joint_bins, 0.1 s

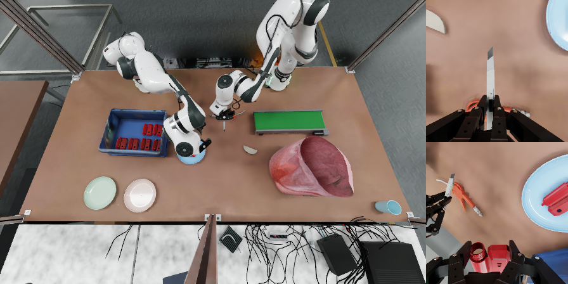R joints 43 58 -24 -44 41 67 -14, 470 -76 205, -61 4 -79, 54 -71 -45, 66. L joints -59 17 8 -118 -1 134 -49, 373 85 138, 1 3 -100, -2 -100 -3, 14. Camera 869 24 1056, -34 -1 -94, 0 100 -2

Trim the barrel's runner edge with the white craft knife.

128 128 128 128 128 128 128 72 130 135 130 127 124 135 120 0
